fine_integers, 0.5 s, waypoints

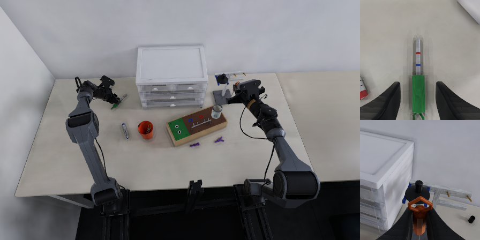R 395 -252 295, 92 22 -33, 26 -96 9, 13. L 529 348 65, 40 -30 -87, -61 -79 -1, 36. Camera -159 30 990, 50 -3 -87, -5 -100 1
39475,-25235,29460,-24676,-4049,-17610,1345,52932,34848,6495,27332,-9361,7368,3647

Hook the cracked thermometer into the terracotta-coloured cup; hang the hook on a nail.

49134,-29910,20788,-25193,-4520,-14931,728,52933,34833,6486,27328,-9363,7358,3674
